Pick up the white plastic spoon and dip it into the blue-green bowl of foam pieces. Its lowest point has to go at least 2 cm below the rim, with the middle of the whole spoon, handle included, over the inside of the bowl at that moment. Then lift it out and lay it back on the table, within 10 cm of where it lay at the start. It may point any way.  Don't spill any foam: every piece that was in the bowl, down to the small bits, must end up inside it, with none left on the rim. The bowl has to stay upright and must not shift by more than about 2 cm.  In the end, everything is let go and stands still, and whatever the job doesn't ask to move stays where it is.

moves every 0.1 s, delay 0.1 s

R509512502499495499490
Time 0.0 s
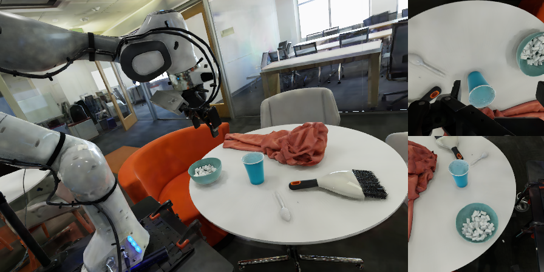C521 R486560407502597526441481578087e371475353

R518524503497490499490
R527534505496486498492
R532541505496483499490
R535543505495482499490
R537541504495482498492
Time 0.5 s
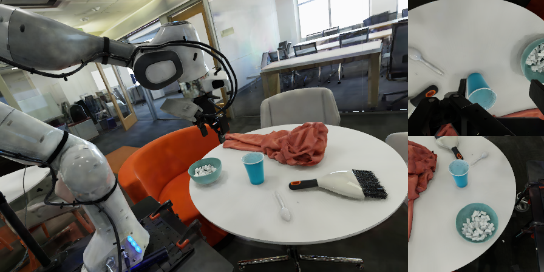C521 R491568409501597524432483571071e380472357

R539539505494482498490
R539539505495482498490
R539538506495482498492
R539539506496482498490
R539540506495482498490
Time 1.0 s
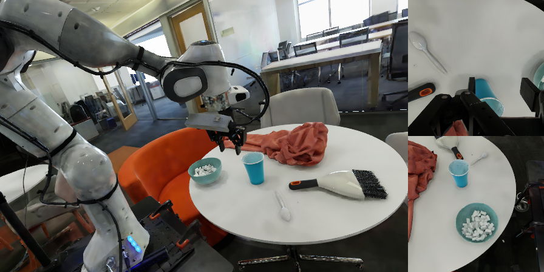C521 R502583410498598518418489556056e399467367

R539540506495482498492
R539541506495482498490
R539542506495482497490
R539542505495482497493
R539542504495482497490
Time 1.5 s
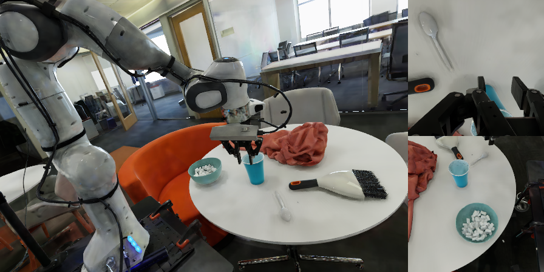C521 R512598413497599512408492538037e416468384

R538543504495482497490
R538542505495482497490
R537544506495482497500
R536545505495482497500
R534543504496483498500
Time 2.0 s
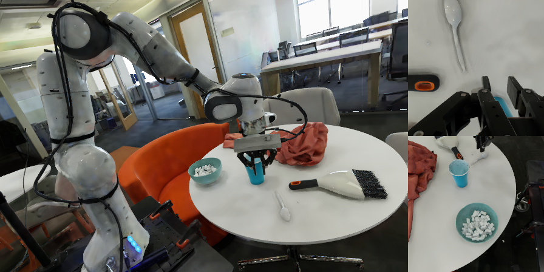C521 R522613415498600506402497518027e430475401

R527533502497487498500
R523528502498490498500
R520523502499492498500
R517520503500493498500
R515518503501493498500
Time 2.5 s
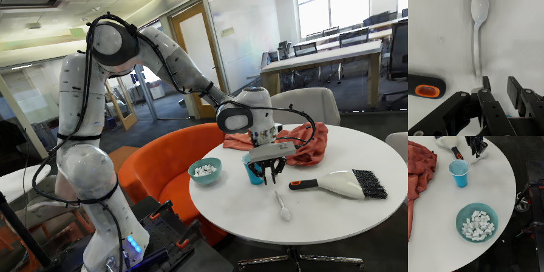C521 R529625415498600500400498505027e440483409

R514516503501494498500
R512514502501495499500
R511512502501496499500
R511510503501496499500
R510510503501496498500
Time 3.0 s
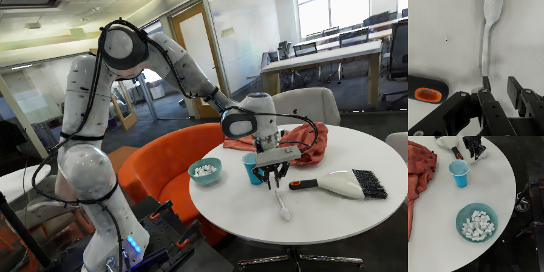C521 R531630415498600499400498499027e444487412

R510509503501496498500
R508507503502497498500
R507505502502498499500
R507502502
R506501502
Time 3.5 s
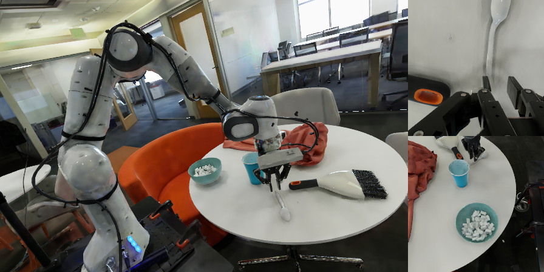C521 R532633416499600498400499497027e446489413

R506500502
R505500502
R504501502
R503501501
hold
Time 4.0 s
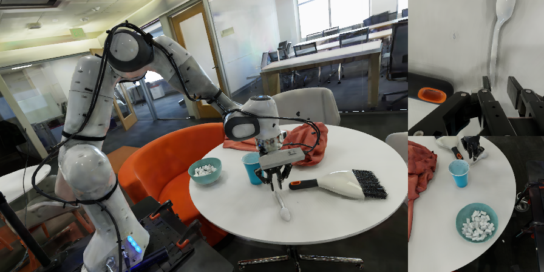C521 R533633416499600499400499496027e446489412

hold
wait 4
R499507500500499500500
R499512500
R499516500500498500500
R499517500
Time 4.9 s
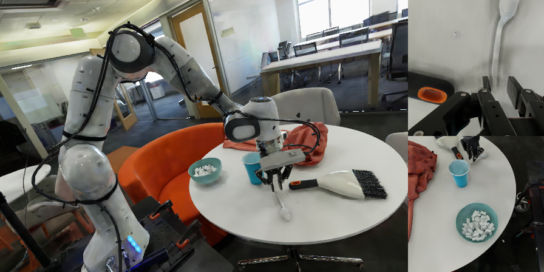C521 R534635416500600500400500495027e447490412

R500515500500498500500
R501510500
R501508500
R501507500
R501508500
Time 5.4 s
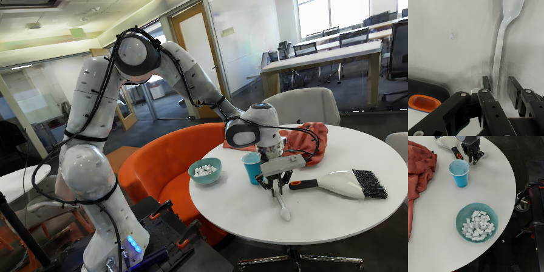C521 R533639416500600500400500493027e449493413

R501508500
R501506500
R501504500
hold
hold
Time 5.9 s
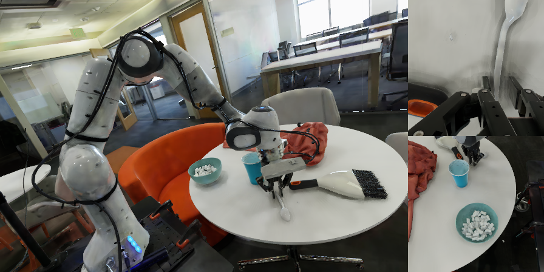C521 R533642416500600500400500493027e451494413

hold
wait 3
R500500500500500500485
R500500500500500500485
R500500500500500500476
R500500500500500500485
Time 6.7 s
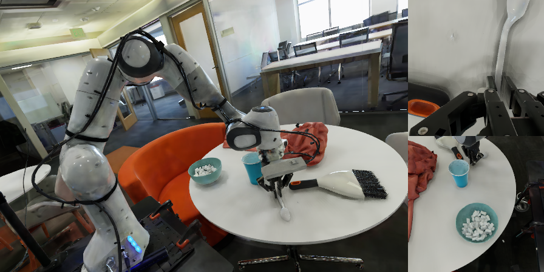C521 R533642416500600500400500493015e451494413

R500500500500500500488
R500500500500500500493
R499487501500500500493
R499475501500500500493
R497453505502502499493
R492432508505504499493
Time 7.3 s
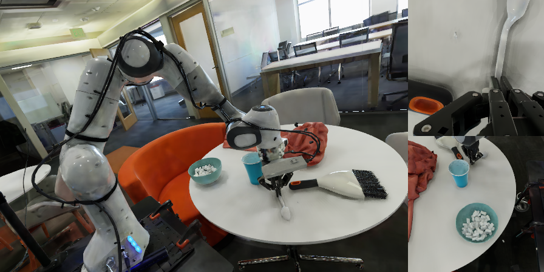C521 R534641417500600500400500493007e451494413

R488440507504503501493
R482456503502503502493
R479476499500502503493
R479491496498502503493
R481497496497502503493
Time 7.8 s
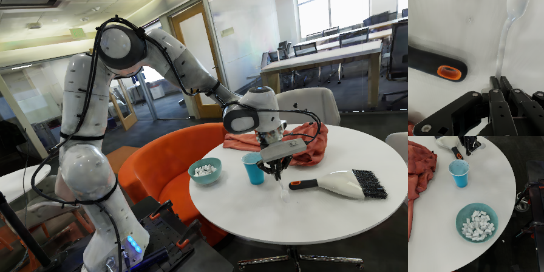C521 R537625420504600507400504494007e444486408

R483497497497502503493
R487495498498502502493
R492493499
R496494499
R499496499
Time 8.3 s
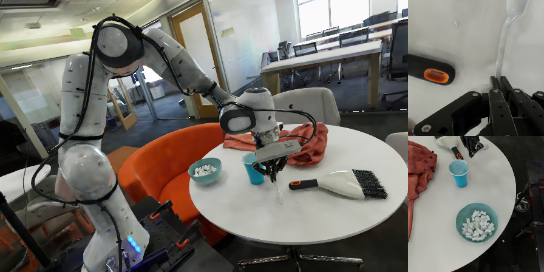C521 R532625419501600504400501496007e442484408

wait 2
R501502500
R501502500
R502502500
R502502500
R502502500
R502502500
R502502500
R502502500
R496483510504502499493
R490463519507505499493
R480449532511507498493
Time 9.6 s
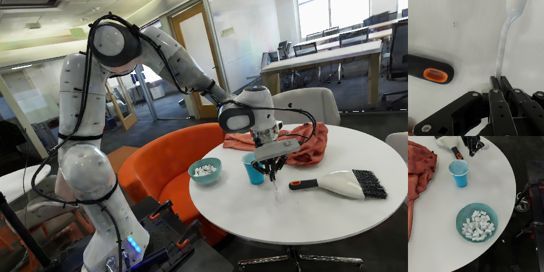C521 R532623419501600505400501497007e440482407

R469440542514508498493
R457442548516509497493
R450447551517510497493
R450458547516509498493
R454467543514509497493
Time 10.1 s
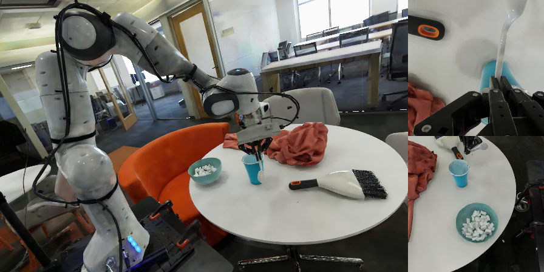C521 R523606434505598518400504507007e428474399

R460474537513509497493
R462479535512509496493
R464481535512509496493
R464482535512509496493
R464484535513509496493
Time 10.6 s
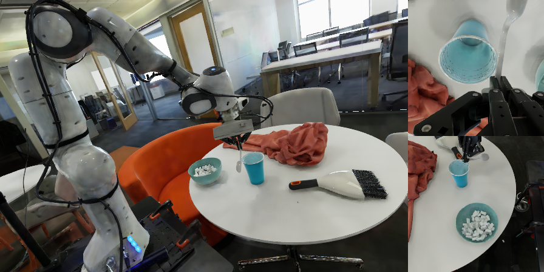C521 R511598447508595530401504515007e417469392

R463486535513509496493
R464487533512509496493
R463490532512508496493
R464492531512507495493
R465495529511506495493
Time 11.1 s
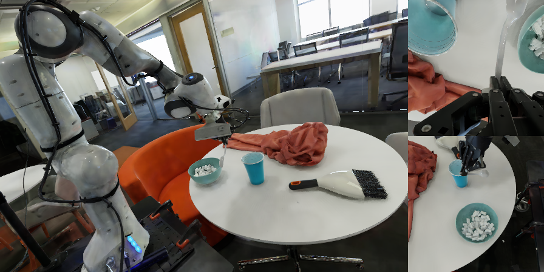C521 R497595463515589543404503528007e410467390

R465499527510506495493
R465502527510506495493
R468504524509506495493
R479503516506504495493
R485507515505504495493
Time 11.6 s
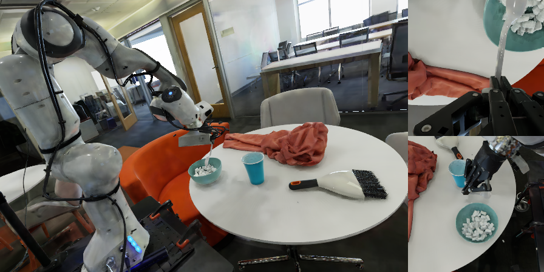C521 R483596474520582554407500536007e407467391

R493508512503504495493
R489515515504505495493
R486519518504505495493
R488518516503504496493
R493521513502502496493
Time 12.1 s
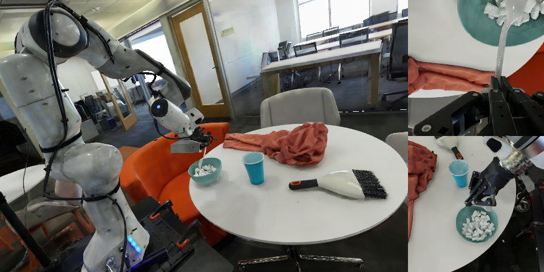C521 R474599479527576560409499542007e408467395

R498521509501502497493
R499521506501501497493
R501520504501501497493
R502518503500501497493
R503515501500502497493
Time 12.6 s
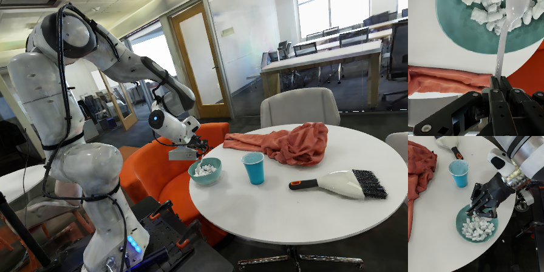C521 R470606482528573562410498544007e410469400

R504513500500502497493
R504512500500501497493
R504511499500501497493
R504511499
R503508498
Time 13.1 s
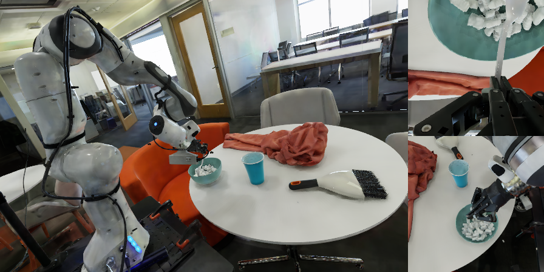C521 R469609483529573562411498545007e411470403

R501506499
R500504499
R501503499
R501502499
R502502498
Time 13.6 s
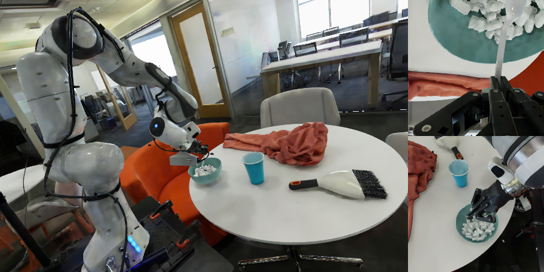C521 R470611483530572562411498545007e412470405

R501502499
R501502499
hold
hold
R500500500499498498493
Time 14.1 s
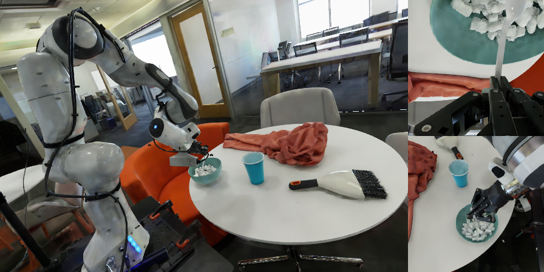C521 R470612483531572562412498547007e412470406

R500500500499498498493
R500499500499498498493
R501485499499497498493
R502471498498497498493
R511452491494494499493
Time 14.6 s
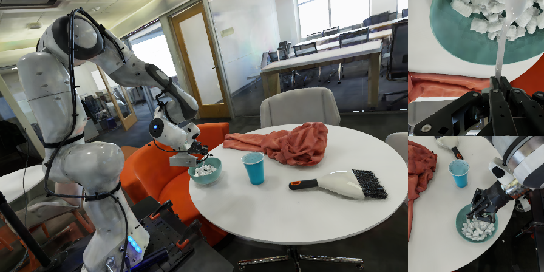C521 R470611483532572561412499547007e411470405

R515444487491493501493
R518442488493497504493
R520451486494501505493
R515465487496504506493
R514475482497506507493
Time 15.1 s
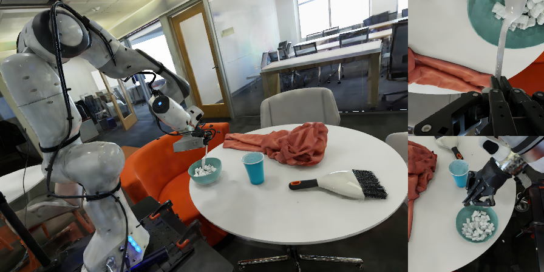C521 R476598480526578557406508532007e408468396

R510482481497507507493
R516479476496506507493
R511481481498507506493
R517480476497506506493
R524481470496505507493
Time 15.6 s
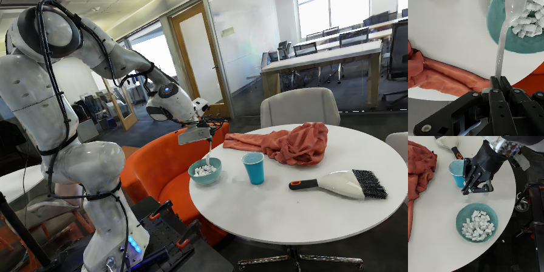C521 R482593474522584551404509526007e407466388

R530482465494504507493
R522484472497506506493
R522488473496506506493
R523492474495505506493
R530494472493504506493
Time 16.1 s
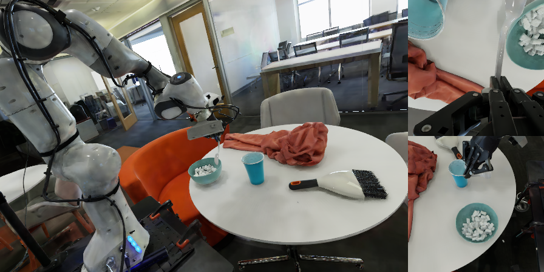C521 R492590463516588544402509519007e406466382

R527493479495506505493
R531497477494506505493
R533503475493505505493
R538508470491504505493
R533507477492505504493
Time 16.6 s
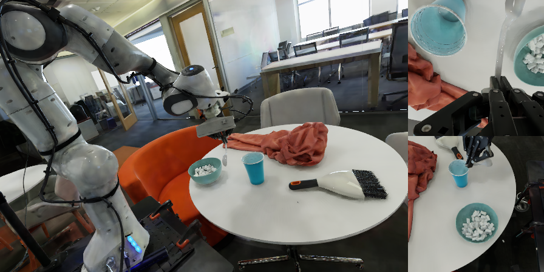C521 R499591453511592538401507512007e407466382

R535510475492504503493
R536513474491503503493
R539516469490503503493
R533512475492504503493
R533515475491504503493
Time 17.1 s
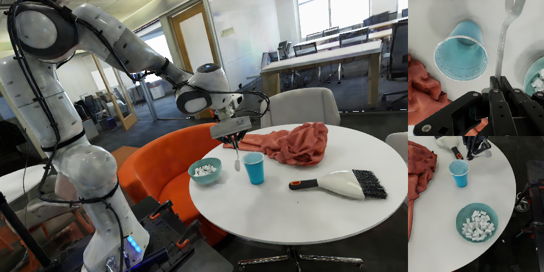C521 R508596443508595530400506506007e414468388

R533518474491503503493
R536521470490503503493
R531517476492504503493
R531520476491504503493
R530524476491503503493
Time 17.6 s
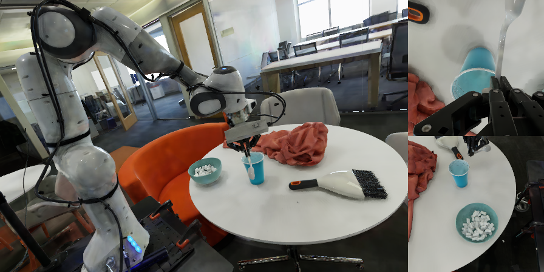C521 R517603434505598522400505500007e422470394

R532528473490503503493
R527522478492504502493
R527527478491504502493
R526530479491504502493
R527535477490503502493
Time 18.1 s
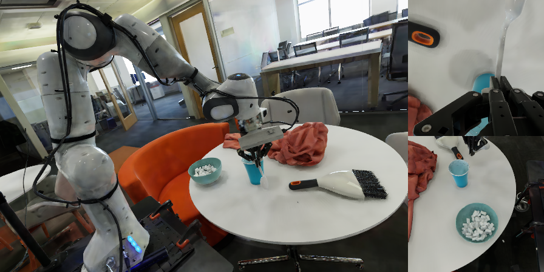C521 R523612427502599513400503493006e430475401

R523528482492505502493
R522532484492505501493
R521536486493504501493
R521539487493504501493
R520533490494505500493
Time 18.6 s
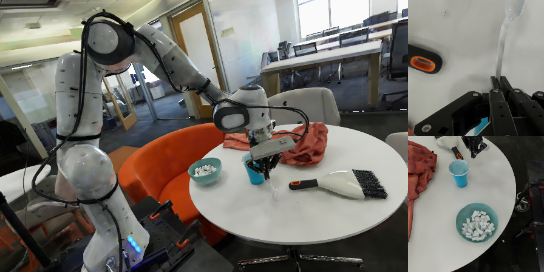C521 R527623420499600505401500488006e439482408

R519531493495507499493
R517528497497508498493
R516525499499508498493
R514522500500508498493
R514519501500509498493
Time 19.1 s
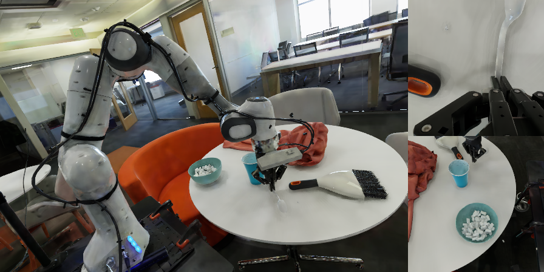C521 R529634417498600499401498485006e445489412

R513515502501510498493
R513513503501510497493
R512512504502510497493
R512512504502510497493
R511513503501510498493
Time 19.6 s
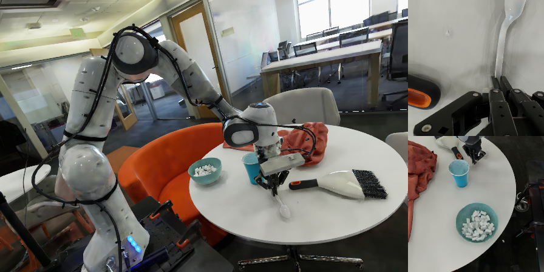C521 R531639416498600499401498484006e448492413

R511510503501510498493
R510507504501510498493
R510504505502510498493
R510503505502510498493
R510502505502510498493
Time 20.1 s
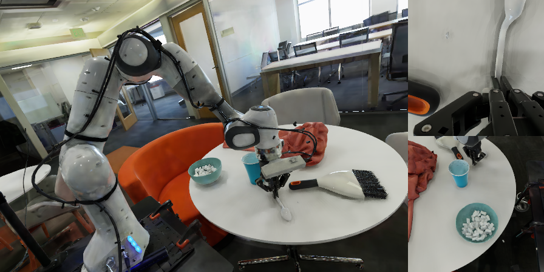C521 R531641415498600498401498484006e450493413

R509502505502510498493
R508502504501510498493
R505502503500509499493
R502502502500508499493
R500501502500506500493
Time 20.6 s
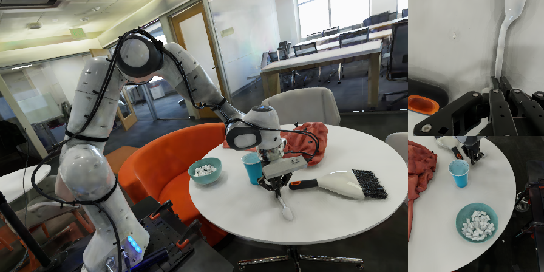C521 R533641416500600500401500488006e451494412

R499501501500504500493
hold
hold
hold
R499501499
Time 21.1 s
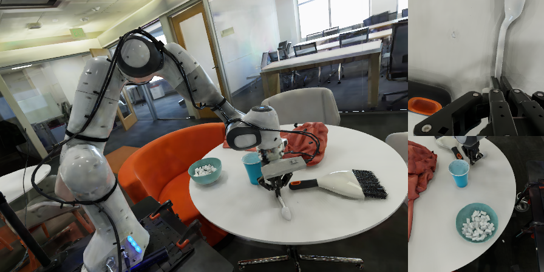C521 R534642417500600500400500493006e451494412

R499501499
R499500499
R499500499
R499500499
R499500499499499500521
R499500499499499500521
R499500499499499500520
R499499499500499500511
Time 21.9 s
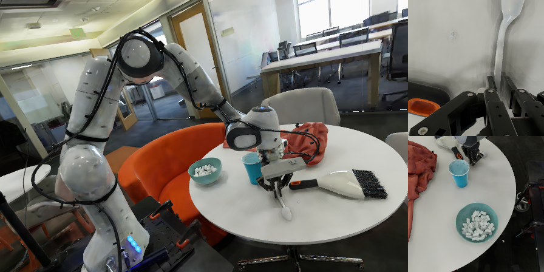C521 R533642417500600500400500493015e451494412

R500487500
R501476500
R501455500
R499435500
R495420500500501501517
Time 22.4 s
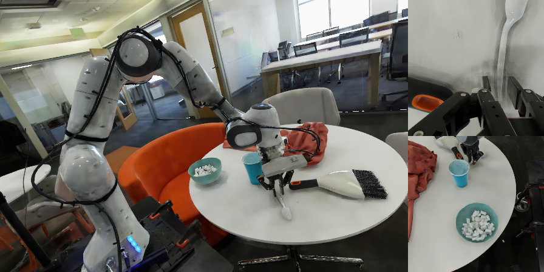C521 R535638416501600499400501492027e450492411

R491412502501501502517
R486433502501501502514
R484458502502501502506
R483481500
R484495499
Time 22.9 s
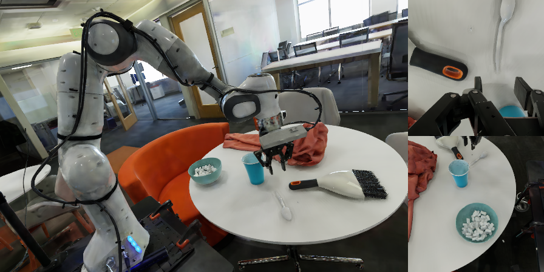C521 R537615417502600500400502492043e440482405

R486498498
R489497499
R491495500
R494494501
R496494501
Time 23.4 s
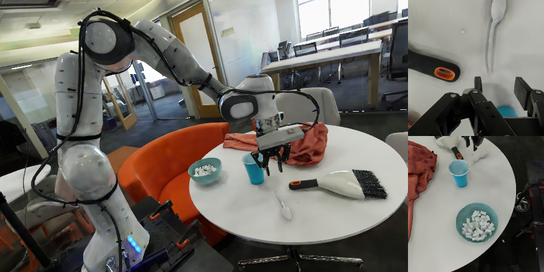C521 R534616416500600500400500492043e439481405

R498495500
R500498499
hold
hold
R501502500
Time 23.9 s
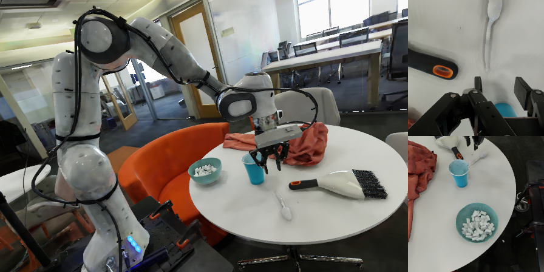C521 R533614416500600500400500493043e437480404

R501502500
R502501501
R502501501
R502501501
R502501501
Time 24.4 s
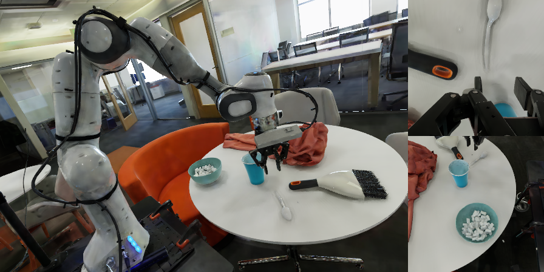C521 R533614416500600500400500493043e437480404

R502501501
R502501501
R502501501
R502501501
R502501500
